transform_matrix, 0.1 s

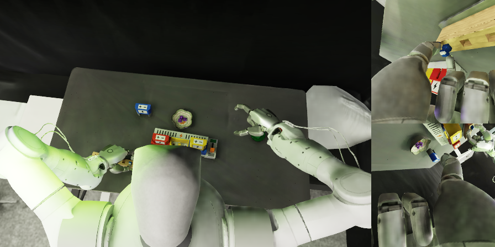R 423 -263 189, 13 62 -78, -99 9 -9, 87, tips -63 -39 201, -64 -143 200, -29 -73 101, -9 -77 96, 10 -85 87. L 278 188 56, -6 -34 -94, 98 -17 0, 21, tips -44 81 194, -44 111 194, -23 80 98, -2 81 92, 15 86 84. Camera 33 -36 1199, 35 -1 -94, 1 -100 1
right matrix: -0.011 -0.992 0.129 0.423 -0.783 0.089 0.616 -0.263 -0.622 -0.094 -0.777 0.189; gripper: 0.087; thumb: -0.063 -0.039 0.201; index: -0.064 -0.143 0.200; middle: -0.029 -0.073 0.101; ring: -0.009 -0.077 0.096; little: 0.010 -0.085 0.087
left matrix: 0.164 0.985 -0.060 0.278 0.926 -0.175 -0.336 0.188 -0.341 -0.001 -0.940 0.056; gripper: 0.021; thumb: -0.044 0.081 0.194; index: -0.044 0.111 0.194; middle: -0.023 0.080 0.098; ring: -0.002 0.081 0.092; little: 0.015 0.086 0.084

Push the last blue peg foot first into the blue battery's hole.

right matrix: -0.011 -0.992 0.129 0.423 -0.783 0.089 0.615 -0.263 -0.622 -0.094 -0.778 0.190; gripper: 0.089; index: -0.063 -0.143 0.200
left matrix: 0.167 0.984 -0.060 0.276 0.925 -0.177 -0.336 0.188 -0.341 0.000 -0.940 0.054; gripper: 0.006; thumb: -0.040 0.087 0.191; index: -0.042 0.105 0.191
